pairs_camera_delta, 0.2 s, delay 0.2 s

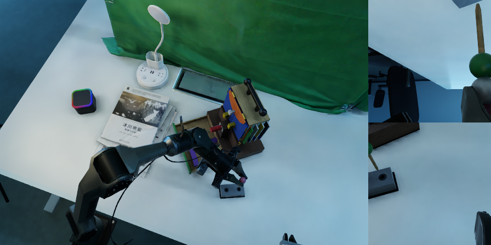R 292 329 793, 21 -45 87, 97 23 -11, 11. L 179 182 898, 69 63 36, 53 -78 34, 20. Camera 1020, 0 -42 -91

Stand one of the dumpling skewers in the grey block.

R: position x=+0 y=+0 z=+0 rotation rx=+0.0 ry=+0.0 rz=+0.0 grip=-1 | L: position x=+4 y=+5 z=+3 rotation rx=-0.7 ry=-0.2 rz=-0.5 grip=-7
